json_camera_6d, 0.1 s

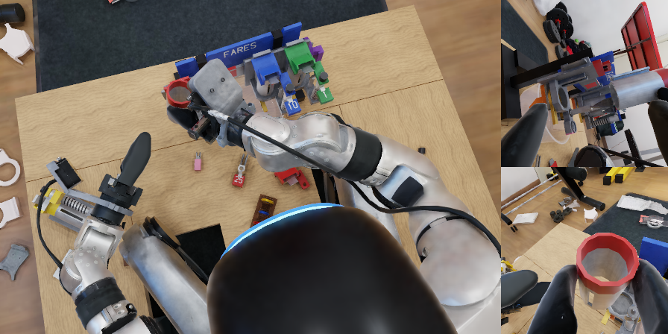R -96 -96 563, -77 -40 50, 60 -72 35, 38. L -175 -34 619, 39 -91 17, 32 -4 -95, 83. Camera 942, 0 -22 -97
{"right": {"position": [-0.096, -0.096, 0.563], "rotation": [-0.218, -0.567, -0.795, 0.600, -0.720, 0.349], "gripper": 0.038}, "left": {"position": [-0.175, -0.034, 0.619], "rotation": [-0.863, -0.422, -0.276, 0.322, -0.040, -0.946], "gripper": 0.083}}

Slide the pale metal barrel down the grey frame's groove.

{"right": {"position": [-0.105, -0.096, 0.566], "rotation": [-0.270, -0.533, -0.802, 0.615, -0.736, 0.282], "gripper": 0.000}, "left": {"position": [-0.178, -0.037, 0.613], "rotation": [-0.865, -0.416, -0.282, 0.321, -0.026, -0.947], "gripper": 0.085}}
